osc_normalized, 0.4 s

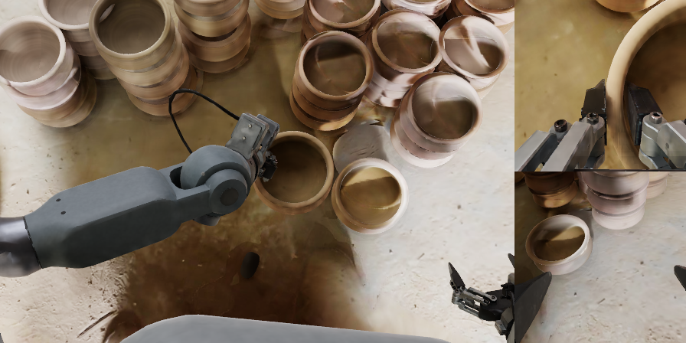R 285 -328 222, 77 21 -60, 24 -97 -3, 101. L 460 42 158, 47 -19 -86, -41 -91 -2, 15. Camera 100 20 1197, 29 3 -96, 10 -100 0

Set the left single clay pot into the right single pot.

[0.000, 0.000, 0.000, 0.000, 0.000, 0.000, -1.00, 0.020, -0.304, 0.005, -0.001, 0.000, -0.102, 1.00]
